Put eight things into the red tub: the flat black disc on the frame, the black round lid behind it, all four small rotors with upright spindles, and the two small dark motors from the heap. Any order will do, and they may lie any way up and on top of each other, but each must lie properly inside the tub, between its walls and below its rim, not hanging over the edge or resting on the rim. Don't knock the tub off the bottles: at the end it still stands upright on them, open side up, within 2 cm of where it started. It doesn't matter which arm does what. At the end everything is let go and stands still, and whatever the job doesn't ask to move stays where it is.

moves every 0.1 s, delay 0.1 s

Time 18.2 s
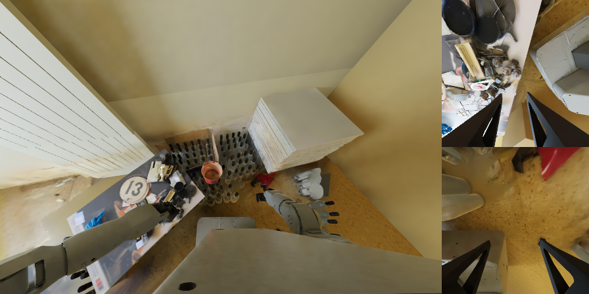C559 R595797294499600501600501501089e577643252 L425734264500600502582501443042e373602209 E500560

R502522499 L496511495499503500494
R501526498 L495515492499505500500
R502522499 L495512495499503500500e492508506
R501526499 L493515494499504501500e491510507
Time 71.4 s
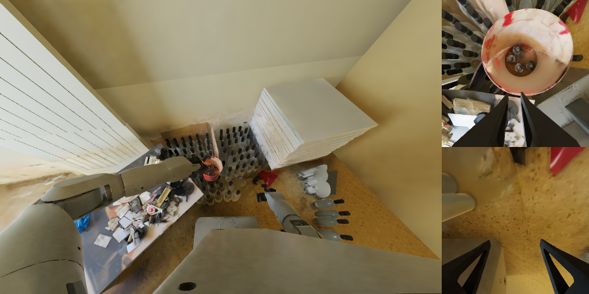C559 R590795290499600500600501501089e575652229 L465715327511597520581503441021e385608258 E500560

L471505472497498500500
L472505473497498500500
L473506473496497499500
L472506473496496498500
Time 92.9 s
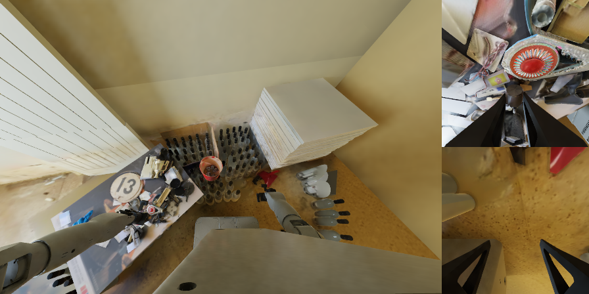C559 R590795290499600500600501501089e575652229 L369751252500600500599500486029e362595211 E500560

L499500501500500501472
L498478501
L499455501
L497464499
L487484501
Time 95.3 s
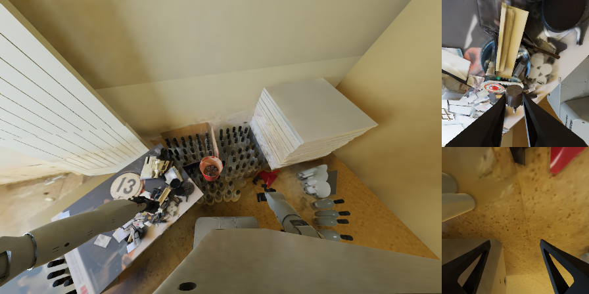C559 R590795290499600500600501501089e575652229 L393732270502600504597499475029e359589214 E500560

L528491525503504499490
L529491526503503499490
L529491526503503499490e507514505
L529491526502504499490e507515505
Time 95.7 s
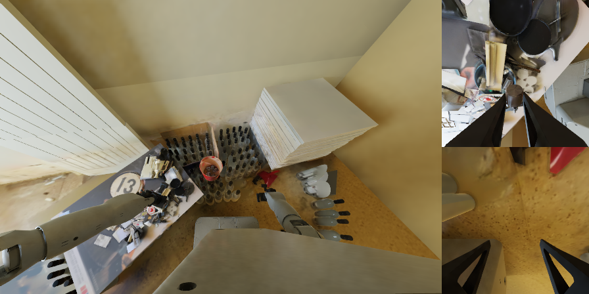C559 R590795290499600500600501501089e575652229 L404729278504600507596498471029e361592217 E500560

L529493523502504499490
L530495518501504499490
L530492522502504499490
L530491526503504499490
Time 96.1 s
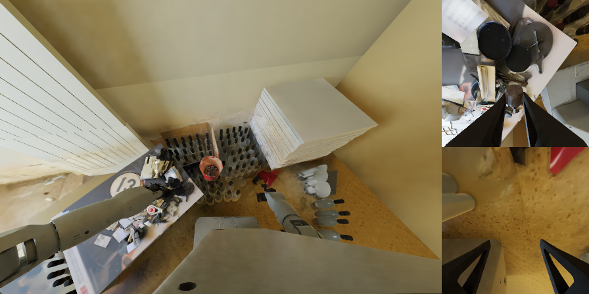C559 R590795290499600500600501501089e575652229 L415726286506600508594497465029e364597220 E500560

L529490528504503499490
L529490528503503499490
L530490525503504499490
L530490526503504499490
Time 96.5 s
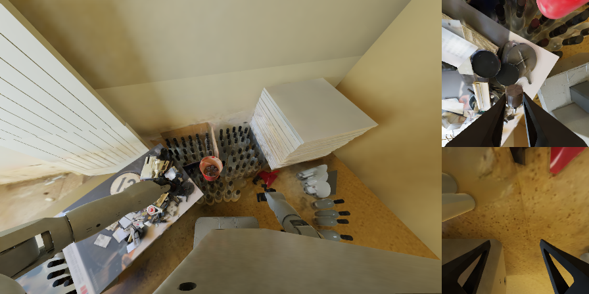C559 R590795290499600500600501501089e575652229 L426723295507599510592497461029e367602224 E500560

L530490526503503499490
L529490527503503500490e510508522
L529490527503503499490e510506525
L530488530504505499490
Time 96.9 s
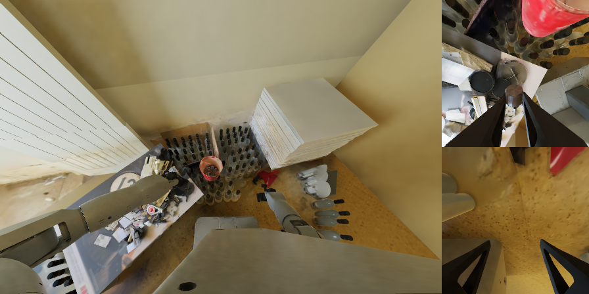C559 R590795290499600500600501501089e575652229 L437720303509599512590498456029e371607230 E500560

L529488532505506499490
L530489530504505499490
L529492525502504499490
L530494525502503499490e514504527
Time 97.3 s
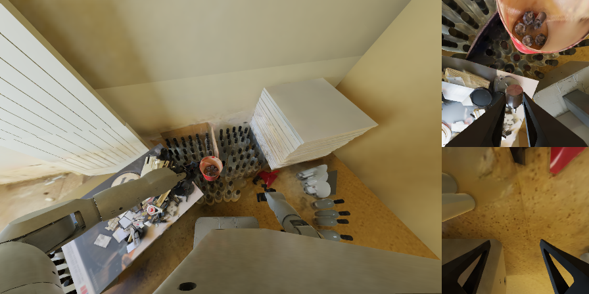C559 R590795290499600500600501501089e575652229 L448716313511598516586498450029e376609238 E500560

L530495526503503499490e515503530
L530493530503502499490
L531491534504502499490
L531494531503502499490
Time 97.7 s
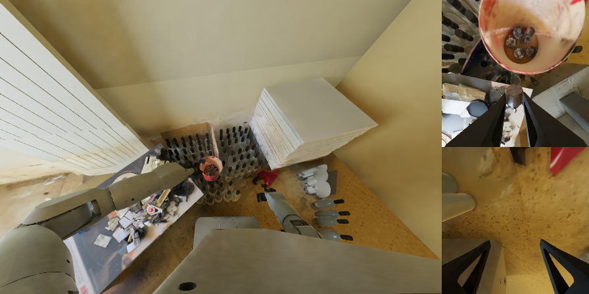C559 R590795290499600500600501501089e575652229 L460715320513598516584498446028e382612247 E500560

L530498526502503499490e520502530
L530500525502503499490e520499533
L530497530503503499490
L529499535504503499490
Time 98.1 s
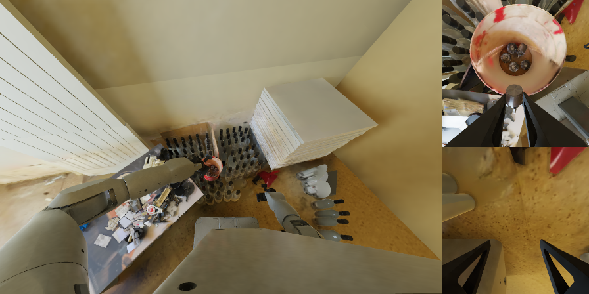C559 R590795290499600500600501501089e575652229 L470716328513598516582498442028e389614257 E500560

L530506530504504499490
L523520518502503499490e525504523
L515530510e523505519
L506533507
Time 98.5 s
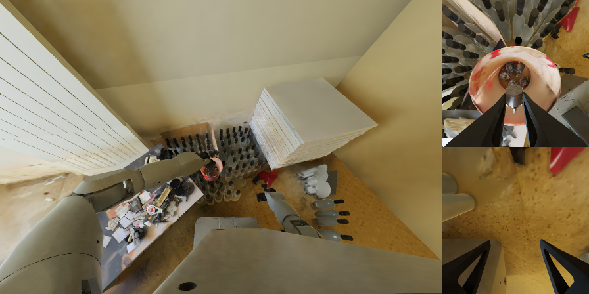C559 R590795290499600500600501501089e575652229 L480721337516597519579499439028e399616265 E500560

L502532509
L500519506
L501518502
L503521500
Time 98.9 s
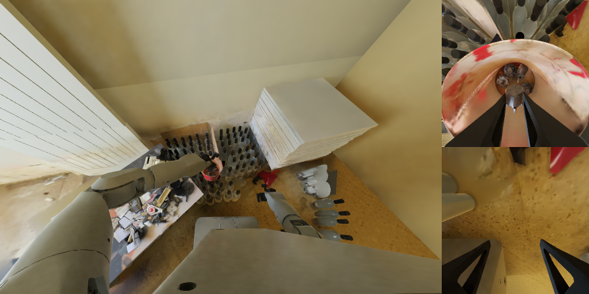C559 R590795290499600500600501501089e575652229 L480732339515597519579499439028e405619268 E500560

L500523502
L503514500
L503510501
L502510502
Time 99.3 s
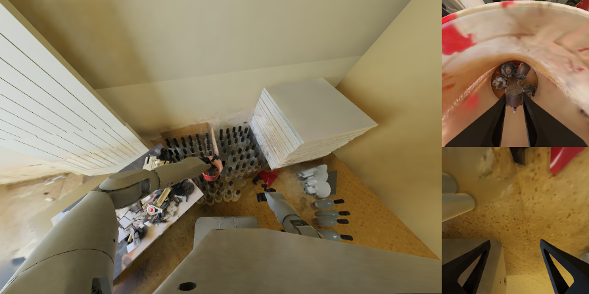C559 R590795290499600500600501501089e575652229 L480739337515597519579500439028e409621268 E500560

L501510504
L500509503
L501508502e506508496
L501509500e506508495
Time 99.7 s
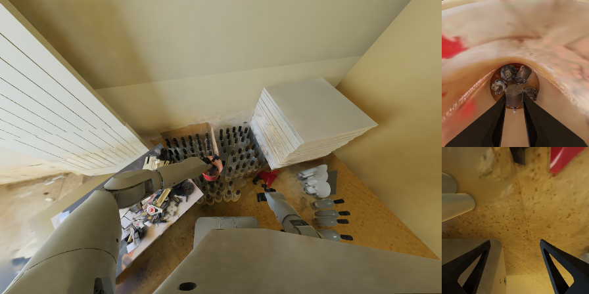C559 R590795290499600500600501501089e575652229 L480742339515597520579500439028e411623268 E500560

L501510498
L501508500
L501504502501499500514
L501501503501500500512
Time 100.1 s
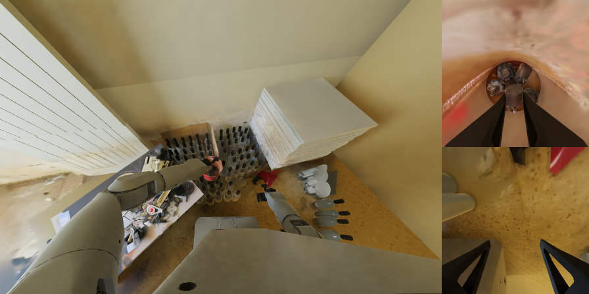C559 R590795290499600500600501501089e575652229 L480746337515597519579500439029e413625267 E500560

L501500503501500499511
L500500503
L500500502
L500500502
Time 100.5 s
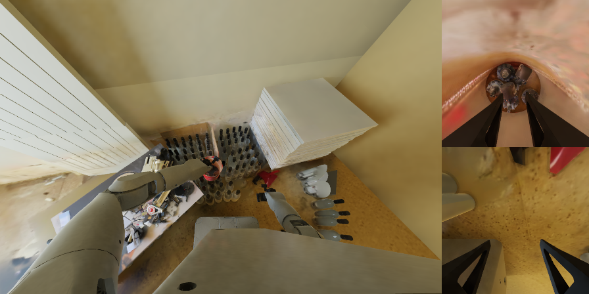C559 R590795290499600500600501501089e575652229 L480746338516597519579499439039e413625266 E500560

L500500502
hold
hold
hold
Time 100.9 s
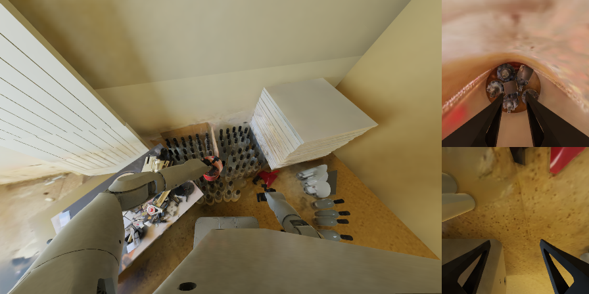C559 R590795290499600500600501501089e575652229 L481746338516597520579500439039e412625266 E500560

hold
L500477501
L500454500
L498440502
L491441504
L482457497500503502500
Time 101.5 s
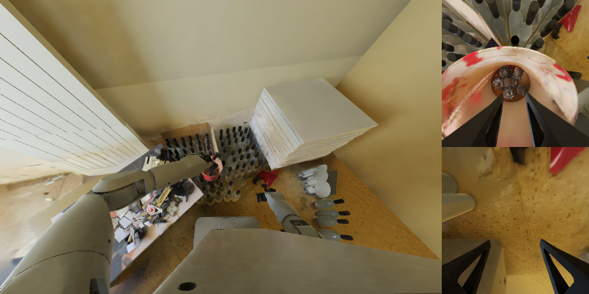C559 R590795290499600500600501501089e575652229 L483728339517596520579499439039e404619266 E500560

L478471491499506502500
L471486487498512504500
L465494485498516505500e474471504
L461496489499515505500e476473502
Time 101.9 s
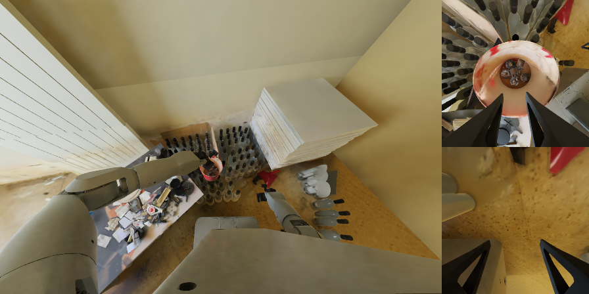C559 R590795290499600500600501501089e575652229 L475717334517597517570500429039e393610266 E500560

L461494495500512504500
L463497494500512503500
L465500490500512503500
L464503488500512503500e482494484
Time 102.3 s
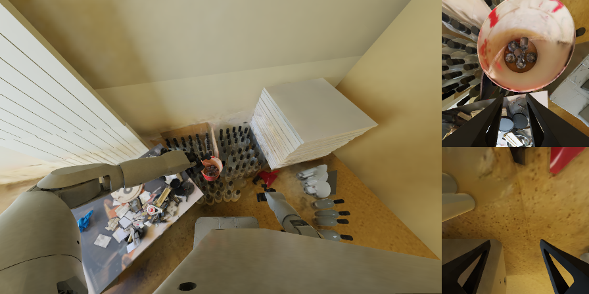C559 R590795290499600500600501501089e575652229 L460716330514598512555503416039e385601265 E500560

L464504487499512503500e483498480
L463510483498514504500
L463513479497517505500
L465510486499517505540e490497488
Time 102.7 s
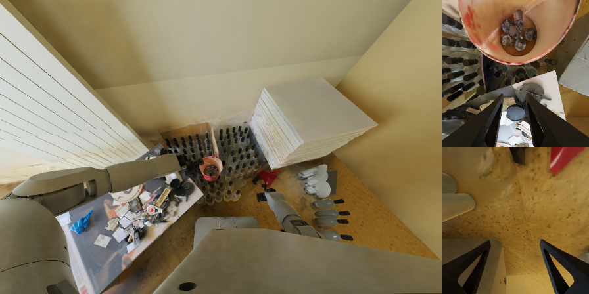C559 R590795290499600500600501501089e575652229 L446719324511599507535503407039e379598260 E500560

L466506494500516504540e490501485
L467510490499514504537
L463516479496514505518
L464515481498514504507e491502484
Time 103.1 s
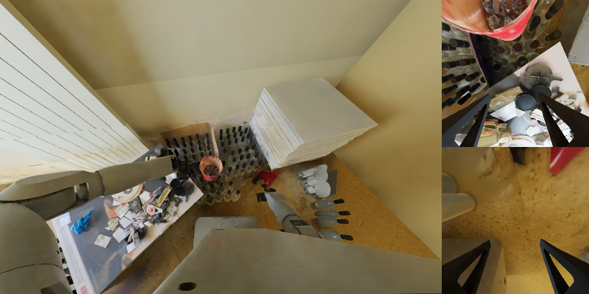C559 R590795290499600500600501501089e575652229 L434722320507600504511503401085e376596257 E500560

L466509491500514503500e491505481
L464511489499514504500
L465516479497513505500
L478511484498508503500e496507485
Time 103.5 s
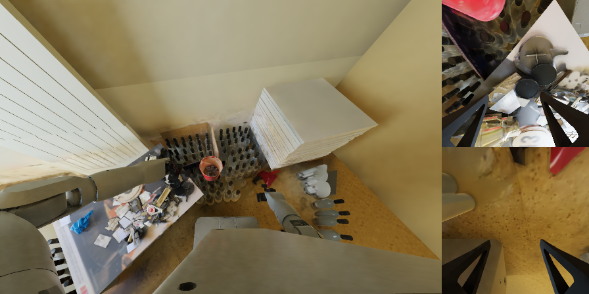C559 R590795290499600500600501501089e575652229 L421725316503600502490503401089e373596252 E500560

L485508493499507502500e498511484
L486511493499508501500
L489513487498506501500
L493514487497502501500
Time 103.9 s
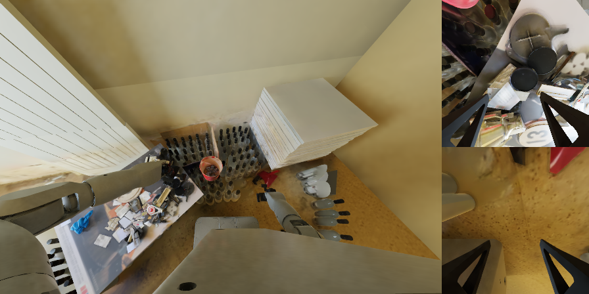C559 R590795290499600500600501501089e575652229 L414728314500600502479502402089e372598248 E500560

L496512495e504514490
L498512499e505516490
L499514495
L498516486
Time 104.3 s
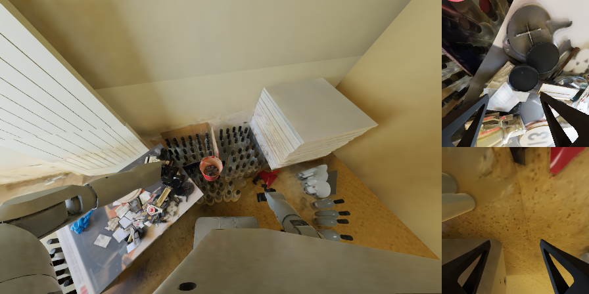C559 R590795290499600500600501501089e575652229 L412730315500600502478502403089e373601246 E500560

L499514489
L499510497
L499508500
L501505499
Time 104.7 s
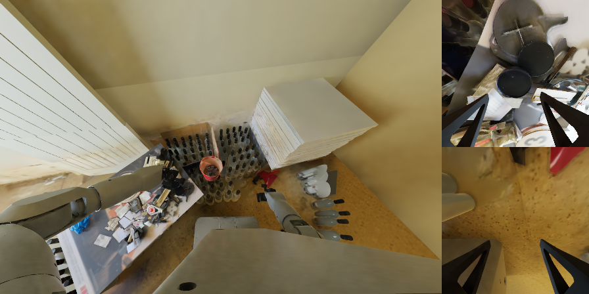C559 R590795290499600500600501501089e575652229 L411735311499600499477499403089e374603245 E500560

L501503498e501505495
L500502498e500504495
L500504496
L500504494
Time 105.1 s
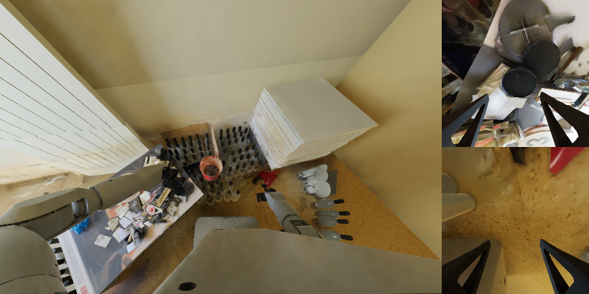C559 R590795290499600500600501501089e575652229 L411735312499600501478501403089e375604244 E500560

L500502497
hold
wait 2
L500513495
L500525491
